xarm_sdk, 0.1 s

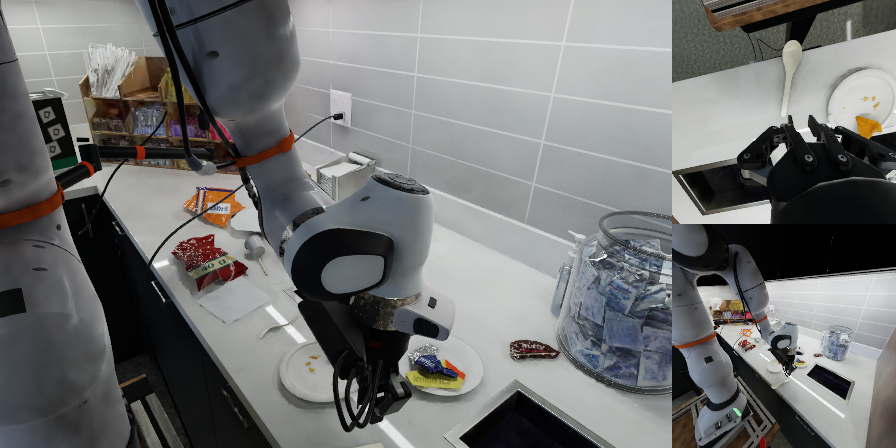R 348 -68 58, -8 2 -100, 18 98 1, 33. Camera 57 -417 574, 50 75 -44, 83 -55 0
arm.set_servo_cartesian([348.3, -67.8, 57.8, 179.7, -4.8, 169.7])
arm.set_gripper_position(323)

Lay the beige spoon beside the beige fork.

arm.set_servo_cartesian([315.4, -70.4, 59.1, 179.9, -4.3, 167.3])
arm.set_gripper_position(329)
